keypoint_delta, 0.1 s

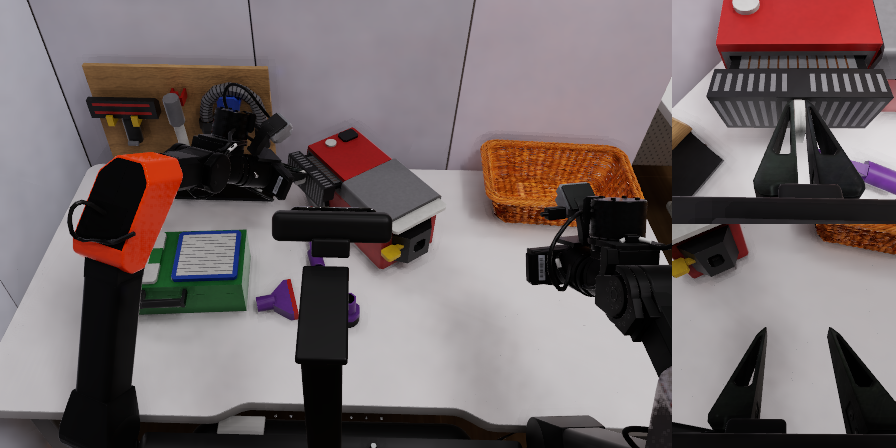R 306 649 578, -11 58 81, 99 0 14, 43. L -72 731 851, 72 49 49, 56 0 -83, 7. Camera 859, 0 71 70, 100 0 0

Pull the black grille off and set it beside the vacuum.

R500500500496500499504500501 L477496485497501505505501494
